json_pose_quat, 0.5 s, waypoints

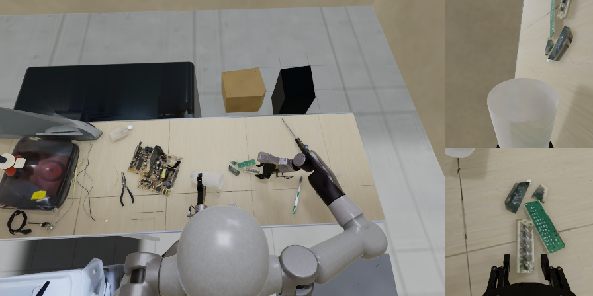R 430 -196 34, 12 63 -77, 98 -19 0, 46. L 375 84 70, 97 2 -24, -23 -16 -96, 62. Camera 67 -2 1179, 39 -1 -92, -1 -100 1
{"right": {"position": [0.430, -0.196, 0.034], "rotation": [0.217, -0.725, -0.598, -0.265], "gripper": 0.046}, "left": {"position": [0.375, 0.084, 0.070], "rotation": [0.404, -0.604, 0.505, -0.466], "gripper": 0.062}}

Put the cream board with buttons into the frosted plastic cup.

{"right": {"position": [0.430, -0.196, 0.011], "rotation": [0.218, -0.725, -0.598, -0.264]}, "left": {"rotation": [0.403, -0.604, 0.505, -0.466], "gripper": 0.022}}
